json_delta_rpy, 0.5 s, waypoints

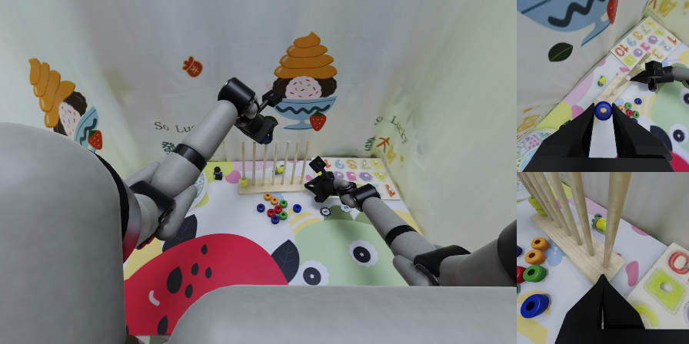R 617 -114 23, 55 58 -60, 73 -69 0, 0. L 635 41 232, 40 -40 -82, -70 -71 0, 28. Base. Camera 64 58 674, 69 1 -72, 1 -100 0

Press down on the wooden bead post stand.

{"right": {"position": {"x": -1.3, "y": -0.5, "z": -3.1}, "rotation": {"roll": -0.4, "pitch": 0.6, "yaw": 0.2}}, "left": {"position": {"x": 0.2, "y": -1.7, "z": 0.8}, "rotation": {"roll": -0.1, "pitch": -0.1, "yaw": -0.2}, "grip": 0.00}}
